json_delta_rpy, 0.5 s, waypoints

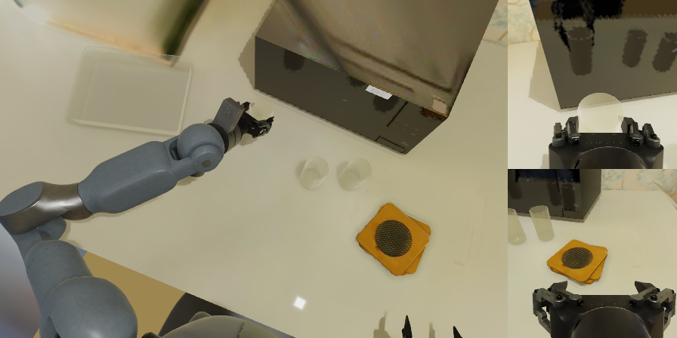R 290 -339 147, 77 21 -61, 25 -97 -1, 103. L 577 229 135, 72 -13 -69, -17 -99 0, 62. Camera 171 44 1119, 25 13 -96, 46 -89 0

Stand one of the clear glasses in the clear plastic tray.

{"left": {"position": {"x": -10.9, "y": 129.5, "z": 40.0}, "rotation": {"roll": -0.1, "pitch": -1.2, "yaw": 11.5}, "grip": 0.48}}
